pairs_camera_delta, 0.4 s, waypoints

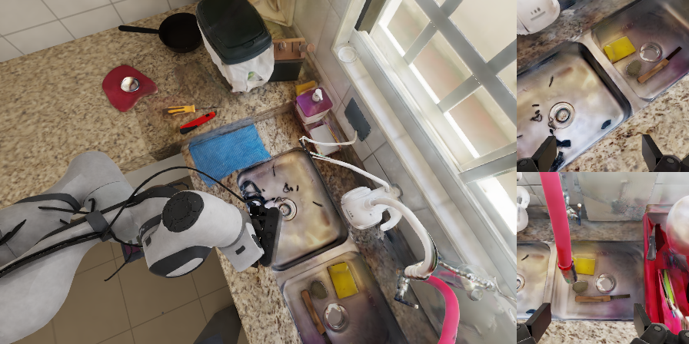R 185 451 472, 45 6 89, 39 88 -25, 88. L 21 183 701, 41 35 84, -20 93 -29, 88. Camera 978, 0 -30 -95

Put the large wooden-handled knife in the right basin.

R: grip=+1 | L: position x=+2 y=+2 z=+1 rotation rx=+0.3 ry=+0.2 rz=+0.7 grip=+1
